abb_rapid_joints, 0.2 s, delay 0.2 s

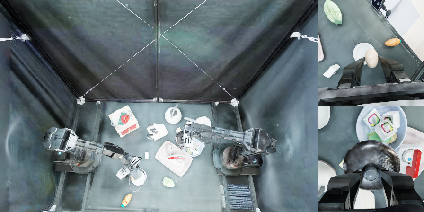R joints -20 -9 29 0 66 171, 104 -173 134, 3 5 -100, -99 16 -2, 25. L joints -5 -2 40 -38 40 61, -117 137 81, -42 -24 -87, -72 68 16, 39. Camera -228 -13 1246, 45 0 -89, 1 -100 0
T_ROB_R: MoveAbsJ [-19.7,-9.1,29.4,-0.5,65.8,170.7], vmax, fine, tool0;
T_ROB_R: g_MoveTo 24.8;
T_ROB_L: MoveAbsJ [-5.1,-2.5,40.4,-37.8,39.7,61.4], vmax, fine, tool0;
T_ROB_L: g_MoveTo 38.7;

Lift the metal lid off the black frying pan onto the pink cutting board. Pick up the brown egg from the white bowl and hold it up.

T_ROB_R: MoveAbsJ [-1.2,-21.5,42.2,0.1,65.3,151.9], vmax, fine, tool0;
T_ROB_R: g_MoveTo 7.7;
T_ROB_L: g_MoveTo 22.0;
